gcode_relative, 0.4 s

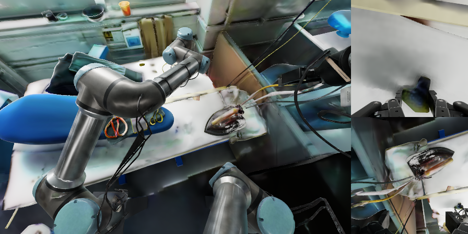R 373 -372 402, 45 0 -89, 0 100 0, 87. L 758 -52 16, 0 0 -100, -39 92 1, 45. Camera 73 -1 751, 47 0 -88, -1 -100 -1

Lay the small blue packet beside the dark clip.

T1 G91 G1 X0.0 Y0.0 Z0.0 A0.0 B0.0 C0.0 S87.5
T2 G91 G1 X-8.7 Y13.9 Z50.9 A0.0 B0.0 C0.0 S5.1
